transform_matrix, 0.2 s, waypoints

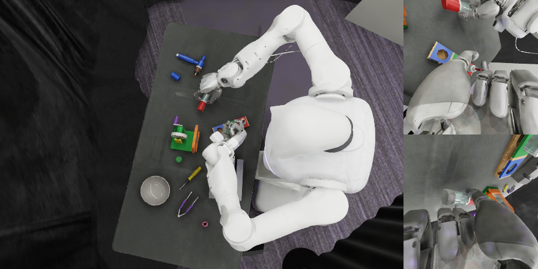R 445 -206 53, 10 33 -94, -96 28 0, 26, tips -50 -72 198, -49 -107 196, -28 -72 101, -7 -73 95, 13 -82 86. L 304 -97 136, 24 -91 -33, -95 -29 11, 18, tips -45 76 193, -45 102 192, -26 75 101, -7 77 96, 12 80 85. Camera 393 244 1402, 3 -20 -98, -99 -14 0
right matrix: -0.264 -0.960 0.096 0.445 -0.902 0.281 0.328 -0.206 -0.342 0.000 -0.940 0.053; gripper: 0.026; thumb: -0.050 -0.072 0.198; index: -0.049 -0.107 0.196; middle: -0.028 -0.072 0.101; ring: -0.007 -0.073 0.095; little: 0.013 -0.082 0.086
left matrix: 0.198 -0.950 0.243 0.304 -0.284 -0.293 -0.913 -0.097 0.938 0.112 -0.328 0.136; gripper: 0.018; thumb: -0.045 0.076 0.193; index: -0.045 0.102 0.192; middle: -0.026 0.075 0.101; ring: -0.007 0.077 0.096; little: 0.012 0.080 0.085

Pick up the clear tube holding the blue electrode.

right matrix: -0.264 -0.960 0.096 0.444 -0.902 0.281 0.328 -0.206 -0.342 0.000 -0.940 0.039; gripper: 0.014; thumb: -0.050 -0.071 0.198
left matrix: 0.197 -0.950 0.241 0.304 -0.283 -0.291 -0.914 -0.097 0.938 0.112 -0.327 0.136; gripper: 0.020; thumb: -0.045 0.077 0.193; index: -0.044 0.102 0.192
